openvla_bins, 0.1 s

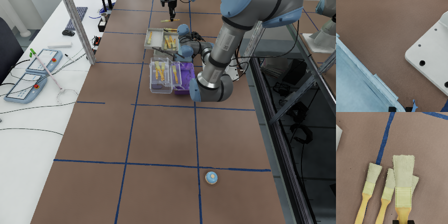R 33 -820 1633, -2 56 83, -24 -81 53, 14. L 188 -438 1444, 31 26 92, 67 63 -40, 16. Camera 1009, 2 -56 -83

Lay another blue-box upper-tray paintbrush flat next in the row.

130 132 140 128 131 133 0 128 128 128 128 128 128 0
